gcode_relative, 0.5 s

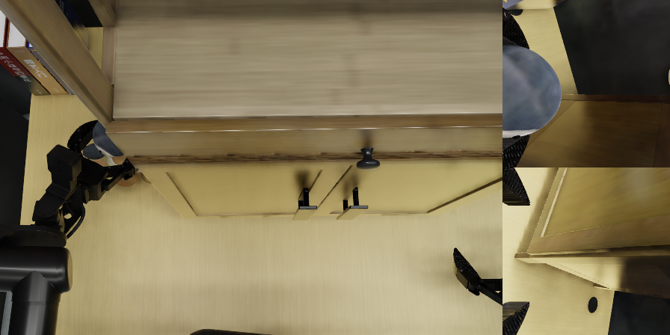R 262 -431 194, 75 32 -58, 37 -93 -3, 105. L 485 267 178, 81 -39 -43, -43 -90 1, 90. Camera 164 4 1199, 23 0 -97, -1 -100 0

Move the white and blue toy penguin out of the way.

T2 G91 G1 X-0.7 Y0.1 Z-0.2 A0.0 B0.0 C0.0 S49.1
